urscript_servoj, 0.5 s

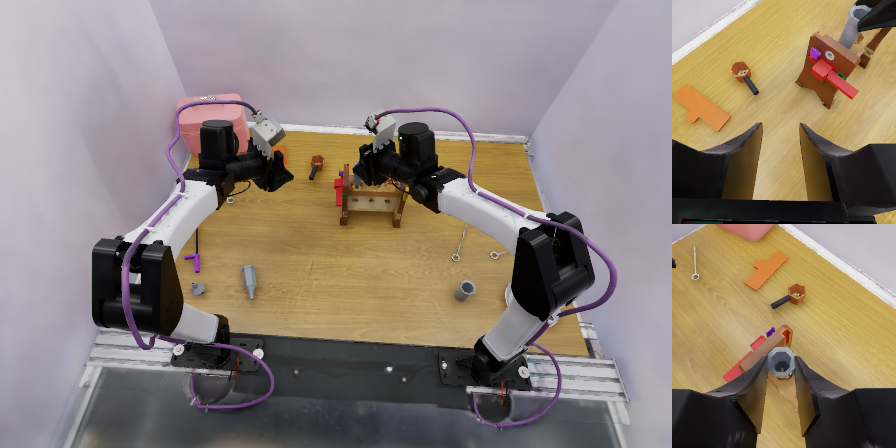R joints 32 98 73 4 -13 -5, 418 0 203, 64 68 -36, 72 -69 -1, 28. L joints -4 80 58 -6 40 18, 389 182 203, 63 -68 -38, -73 -69 0, 38. Camera -171 36 843, 54 2 -84, 6 -100 2
servoj([0.5559, 1.7149, 1.2775, 0.0624, -0.2349, -0.0959]) # right
rq_move(174) # right
servoj([-0.0677, 1.4042, 1.0111, -0.0969, 0.6895, 0.3217]) # left
rq_move(144) # left

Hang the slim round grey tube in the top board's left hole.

servoj([0.5538, 1.7488, 1.2298, 0.1371, -0.2343, -0.1038]) # right
rq_move(255) # right
rq_move(145) # left
